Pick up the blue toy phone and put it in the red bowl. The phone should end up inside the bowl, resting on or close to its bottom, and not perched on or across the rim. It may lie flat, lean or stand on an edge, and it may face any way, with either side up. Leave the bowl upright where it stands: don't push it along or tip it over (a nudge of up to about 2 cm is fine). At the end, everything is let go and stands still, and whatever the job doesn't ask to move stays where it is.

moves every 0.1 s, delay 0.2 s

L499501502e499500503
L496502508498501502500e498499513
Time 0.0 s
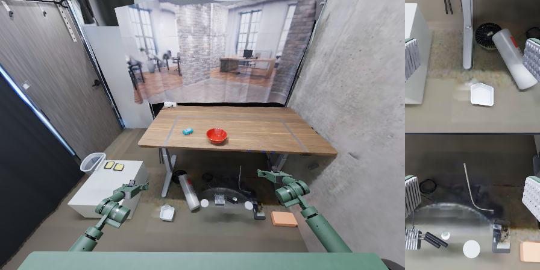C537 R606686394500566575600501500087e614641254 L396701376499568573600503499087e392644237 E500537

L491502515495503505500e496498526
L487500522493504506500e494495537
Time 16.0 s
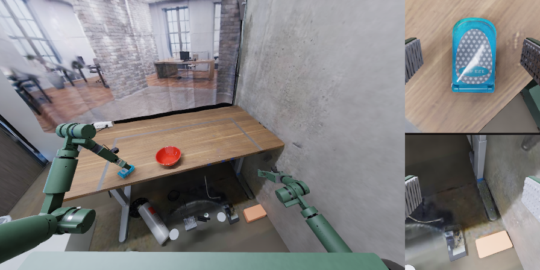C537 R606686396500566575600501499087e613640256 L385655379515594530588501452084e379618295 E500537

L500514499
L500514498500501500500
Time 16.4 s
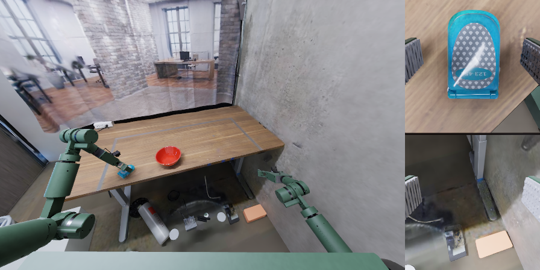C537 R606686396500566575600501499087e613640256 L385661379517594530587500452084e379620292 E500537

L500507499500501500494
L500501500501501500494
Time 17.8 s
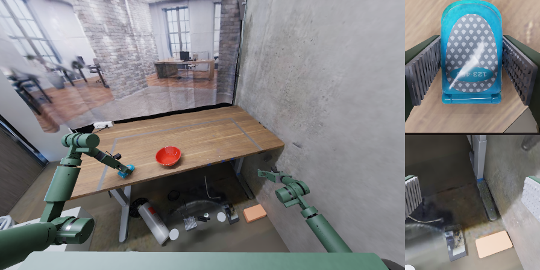C537 R606686396500566575600501499087e613640256 L385665379517594530587500450051e379623290 E500537

L500486501
L500486501
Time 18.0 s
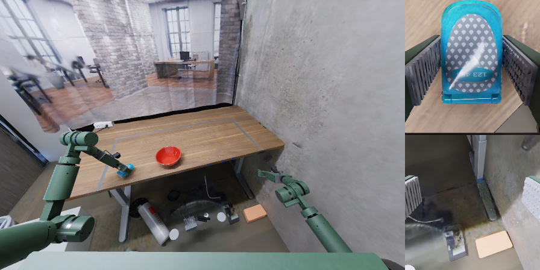C537 R606686396500566575600501499087e613640256 L385663378517594530587500450051e379622290 E500537

L500486501
L500491501
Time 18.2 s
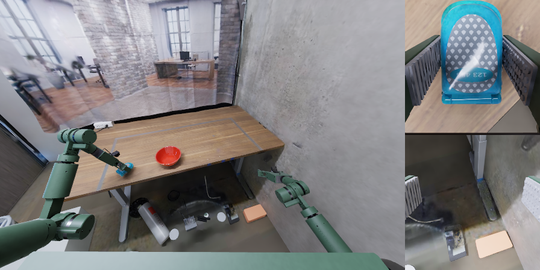C537 R606686396500566575600501499087e613640256 L385659378517594530587500450051e379620292 E500537

L500491501
L500487500
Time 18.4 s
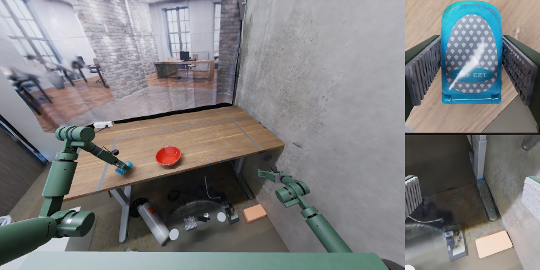C537 R606686396500566575600501499087e613640256 L385657378517594530587500450051e379619293 E500537

L500485501
L500486501
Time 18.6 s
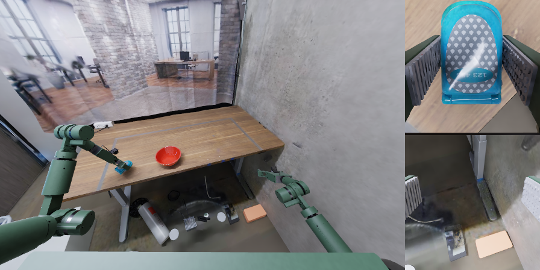C537 R606686396500566575600501499087e613640256 L385655378517594530587500450051e379619294 E500537

L500486500
L500486500
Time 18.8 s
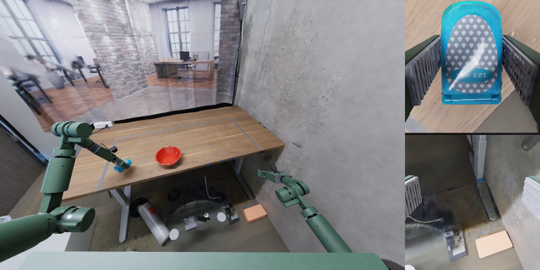C537 R606686396500566575600501499087e613640256 L385651378517594530587500450051e379617296 E500537

L500490501
L500496501
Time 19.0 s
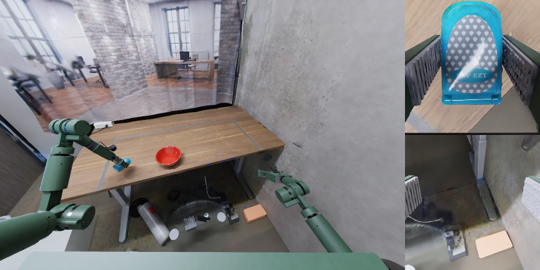C537 R606686396500566575600501499087e613640256 L385648378517594530587500450051e379616297 E500537

hold
hold
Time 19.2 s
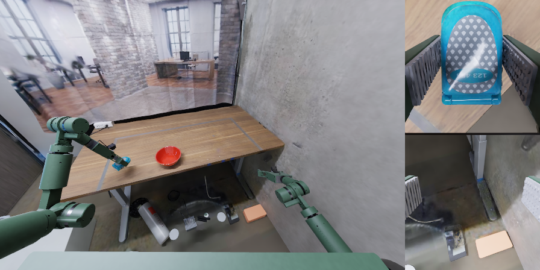C537 R606686396500566575600501499087e613640256 L385647378517594530587500450051e379615298 E500537

hold
L508500505e502497504
L530500518499503499500e507491511
L555499530499506498500e513482519
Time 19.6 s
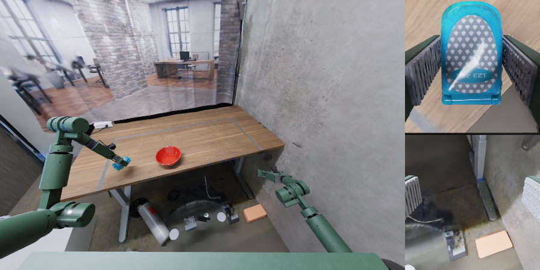C537 R606686396500566575600501499087e613640256 L386647379517594530587500450051e379614298 E500537

L573497536500506497500e518477523
L582498535500506498500e521472525
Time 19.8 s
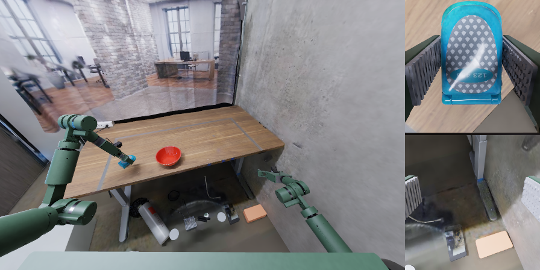C537 R606686396500566575600501499087e613640256 L392647382518594529586499449051e380613300 E500537

L581499531500505500500e523467525
L571499526500503502500e523466522
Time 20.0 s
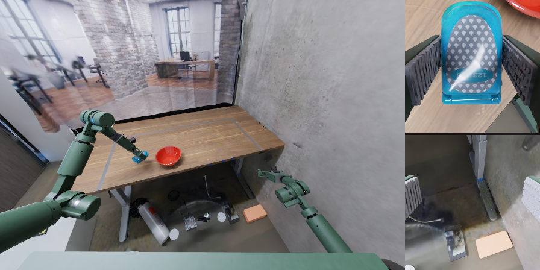C537 R606686396500566575600501499087e613640256 L413646392523593528583497444051e385606306 E500537

L556499519501502503500e522468518
L539499514e517476512
